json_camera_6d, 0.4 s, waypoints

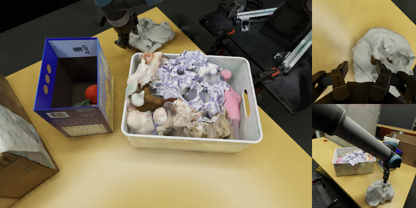R -98 -264 818, 15 15 98, 42 -91 8, 56. Camera 686, -1 -45 -89
{"arm": {"position": [-0.098, -0.264, 0.818], "rotation": [-0.896, -0.394, 0.203, 0.416, -0.906, 0.075], "gripper": 0.056}}

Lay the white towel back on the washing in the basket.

{"arm": {"position": [-0.092, -0.259, 0.851], "rotation": [-0.896, -0.390, 0.212, 0.413, -0.908, 0.073], "gripper": 0.056}}
